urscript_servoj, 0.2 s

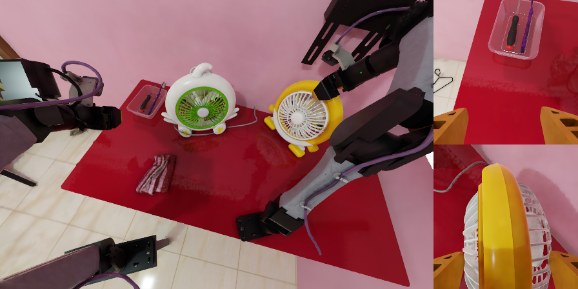R joints -42 116 131 -91 -19 -62, 339 -466 252, 38 10 -92, 37 -93 5, 72. L joints 5 83 61 -27 14 15, 392 226 171, 66 -18 -73, -27 -96 0, 59. Camera 25 -7 568, 46 -19 -87, -20 -97 10
servoj([-0.7364, 2.0236, 2.2783, -1.5967, -0.3397, -1.0854]) # right
rq_move(58) # right
servoj([0.0856, 1.4399, 1.0681, -0.4780, 0.2402, 0.2666]) # left
rq_move(93) # left

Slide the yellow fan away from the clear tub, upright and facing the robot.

servoj([-0.7370, 2.0210, 2.2820, -1.5935, -0.3465, -1.0852]) # right
rq_move(171) # right
rq_move(92) # left
